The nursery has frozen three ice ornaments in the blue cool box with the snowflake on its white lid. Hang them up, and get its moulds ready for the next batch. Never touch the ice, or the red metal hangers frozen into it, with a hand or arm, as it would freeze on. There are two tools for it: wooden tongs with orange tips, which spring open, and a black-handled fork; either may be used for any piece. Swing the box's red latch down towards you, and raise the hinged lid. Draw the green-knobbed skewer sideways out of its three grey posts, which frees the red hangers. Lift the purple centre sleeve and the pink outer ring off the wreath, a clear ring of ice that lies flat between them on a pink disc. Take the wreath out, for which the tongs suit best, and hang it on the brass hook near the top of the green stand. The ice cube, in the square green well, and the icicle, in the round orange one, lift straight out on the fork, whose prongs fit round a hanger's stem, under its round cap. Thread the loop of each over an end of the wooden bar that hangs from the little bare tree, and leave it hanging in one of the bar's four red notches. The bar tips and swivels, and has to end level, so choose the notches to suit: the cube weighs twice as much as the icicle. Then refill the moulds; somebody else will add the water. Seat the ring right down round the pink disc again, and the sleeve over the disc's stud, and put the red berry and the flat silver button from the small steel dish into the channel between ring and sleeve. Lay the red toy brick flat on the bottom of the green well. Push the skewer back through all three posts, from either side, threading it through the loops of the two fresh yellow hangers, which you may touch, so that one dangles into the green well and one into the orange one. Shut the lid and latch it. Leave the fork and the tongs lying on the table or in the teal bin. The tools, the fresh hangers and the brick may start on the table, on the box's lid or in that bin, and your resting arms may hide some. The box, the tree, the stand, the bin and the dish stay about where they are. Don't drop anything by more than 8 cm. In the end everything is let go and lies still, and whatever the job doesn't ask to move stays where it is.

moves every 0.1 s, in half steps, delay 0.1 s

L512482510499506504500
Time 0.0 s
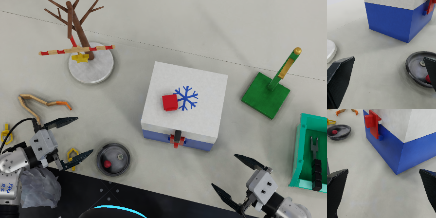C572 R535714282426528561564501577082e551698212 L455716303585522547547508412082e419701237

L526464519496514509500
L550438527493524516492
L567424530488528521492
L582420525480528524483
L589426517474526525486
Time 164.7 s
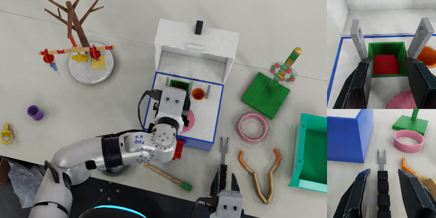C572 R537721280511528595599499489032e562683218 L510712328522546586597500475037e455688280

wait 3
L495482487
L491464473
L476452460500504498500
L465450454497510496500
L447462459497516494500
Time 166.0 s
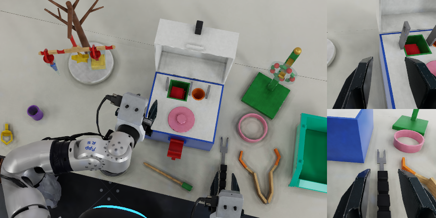C572 R537721280511528595599499489032e562683218 L492702320533545583593497464038e431684278

L427496490494526501500
L461494487496520499500e446480462
L461498487494518501508e456480464
L447502492493518505508
L422504497494516511500
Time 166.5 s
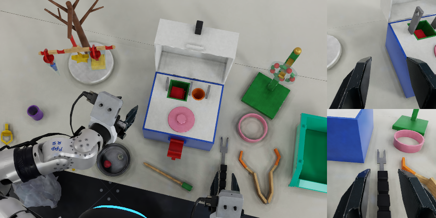C572 R537721280511528595599499489032e562683218 L477703319544550575587498450045e417676268

L456500494495512505500
L454504493496508503500
L442508493496508503500
L420510495497506507500
L453500499
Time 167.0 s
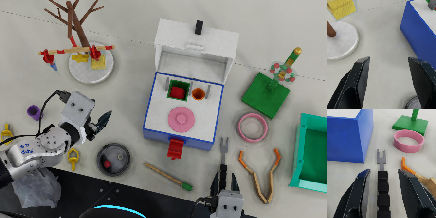C572 R537721280511528595599499489032e562683218 L464706316546556569583499444045e410667260

L451502499500504502500
L440510497500504502500
L418516497499504504500
L447510498
L443510501
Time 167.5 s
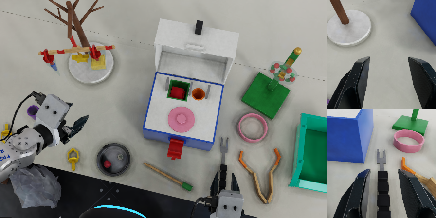C572 R537721280511528595599499489032e562683218 L451708315549558566581500441045e408658254

L432516497498502502500
L412522499499502504500
L439514500
L437516500499500504500
L428522498496502503500
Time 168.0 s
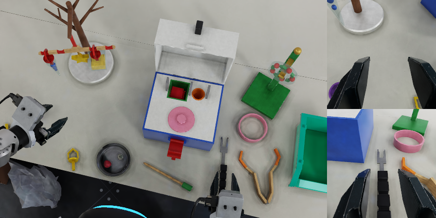C572 R537721280511528595599499489032e562683218 L439711315551558564578499438045e408656252

L410528499
L435520500
L439516502499500504500
L443516499
L439518500
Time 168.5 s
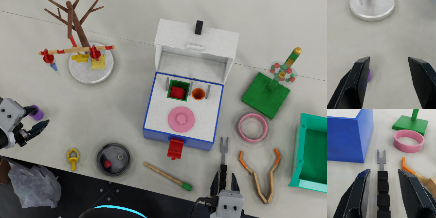C572 R537721280511528595599499489032e562683218 L427715315553558562576498435045e408660252

L445514498499498504500
L453512499
L463508499
L469506500
L471504499498498502500
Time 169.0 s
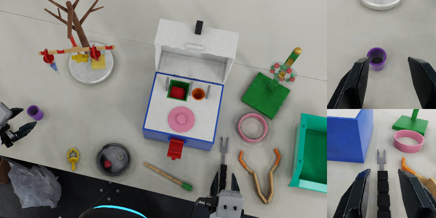C572 R537721280511528595599499489032e562683218 L419718315554559561575499434045e407665253

L471506499
L469504500
L469504498
L469504500
L476502501
